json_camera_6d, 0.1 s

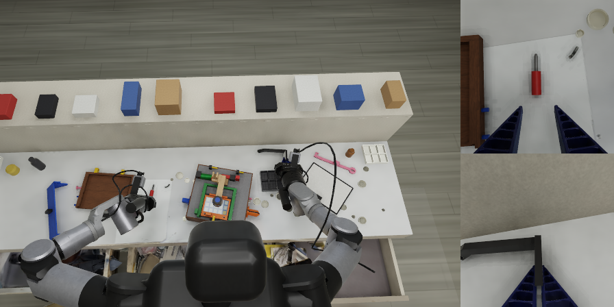R 251 23 1443, -4 -58 82, 99 10 12, 7. L -347 188 1322, 6 -8 99, 99 11 -5, 39. Camera 1341, 1 -42 -91
{"right": {"position": [0.251, 0.023, 1.443], "rotation": [0.152, -0.811, -0.566, 0.988, 0.102, 0.120], "gripper": 0.007}, "left": {"position": [-0.347, 0.188, 1.322], "rotation": [0.107, -0.990, -0.088, 0.993, 0.111, -0.049], "gripper": 0.039}}

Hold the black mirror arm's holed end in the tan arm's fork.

{"right": {"position": [0.252, 0.016, 1.419], "rotation": [0.153, -0.812, -0.563, 0.987, 0.103, 0.121], "gripper": 0.000}, "left": {"position": [-0.347, 0.188, 1.322], "rotation": [0.106, -0.990, -0.088, 0.993, 0.111, -0.050], "gripper": 0.040}}
